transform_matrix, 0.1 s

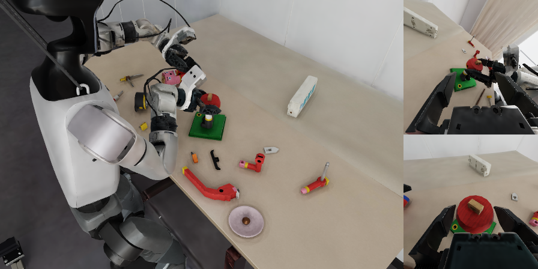R 345 18 92, 88 -9 -48, -10 -100 0, 75. L 345 112 147, 19 -94 -30, -79 -32 52, 72. Camera -66 -547 624, 40 61 -69, 83 -56 0
right matrix: 0.473 -0.100 0.875 0.345 -0.044 -0.995 -0.089 0.018 0.880 0.004 -0.475 0.092; gripper: 0.075
left matrix: 0.579 -0.794 0.187 0.345 -0.138 -0.321 -0.937 0.112 0.804 0.517 -0.295 0.147; gripper: 0.072

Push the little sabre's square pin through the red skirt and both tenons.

right matrix: 0.470 -0.094 0.878 0.343 -0.048 -0.996 -0.080 0.019 0.881 -0.005 -0.472 0.094; gripper: 0.076
left matrix: 0.578 -0.794 0.188 0.345 -0.137 -0.322 -0.937 0.112 0.804 0.516 -0.295 0.147
